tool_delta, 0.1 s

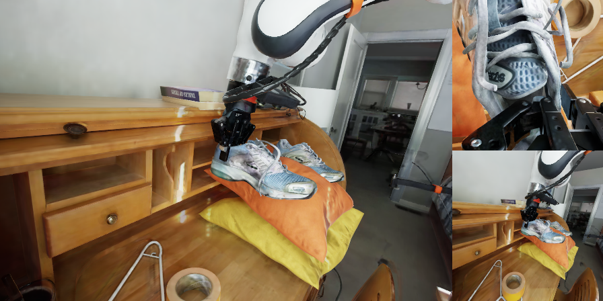R 19 154 506, -13 99 1, -70 -9 -71, 12. Camera 472, 3 27 96, 99 -11 0

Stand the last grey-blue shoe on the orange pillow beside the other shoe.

R496445470500503508488
